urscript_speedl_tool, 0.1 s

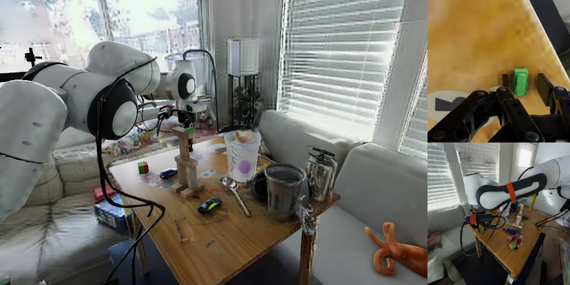R -118 402 913, -2 100 -1, 0 1 100, 37. Camera 416, -1 39 92, 100 4 0

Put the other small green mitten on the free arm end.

speedl(in_tool([0.001, 0.000, -0.004, 0.00, 0.00, 0.00]), a=5)
rq_move(148)
